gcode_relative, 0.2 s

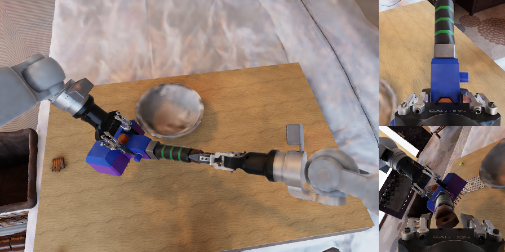R 409 -27 320, 31 86 -39, 41 -50 -76, 51. L 473 136 244, -26 -66 -71, -93 37 0, 42. Camera 86 -6 977, 53 0 -85, 0 -100 0

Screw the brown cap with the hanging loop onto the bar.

T1 G91 G1 X0.0 Y-0.1 Z0.2 A-8.8 B-18.7 C10.3 S52.2
T2 G91 G1 X0.1 Y-0.3 Z0.3 A-0.2 B0.0 C-0.1 S27.8
